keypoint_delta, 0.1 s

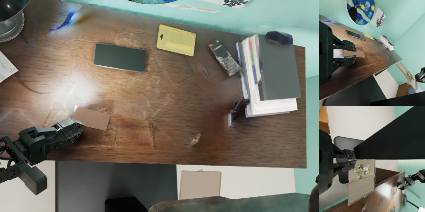R 435 818 -300, -69 73 4, 6 0 100, 2. L 8 823 26, 81 45 37, -3 67 -74, 15. Camera 856, 29 95 11, 96 -29 0

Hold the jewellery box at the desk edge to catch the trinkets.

R493497547500500505500500496 L484491494499504497500498503
